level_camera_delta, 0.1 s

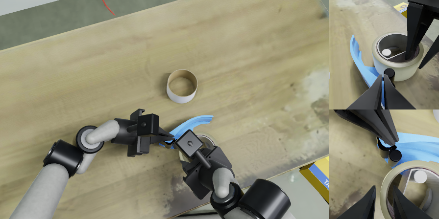R 79 672 100, -41 82 41, 72 1 70, 21. L 34 662 153, 92 40 -2, -4 4 -100, 3. Camera 726, 3 95 32, 100 -4 0

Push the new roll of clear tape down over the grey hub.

R503480504500493500501 L498504495497500503499
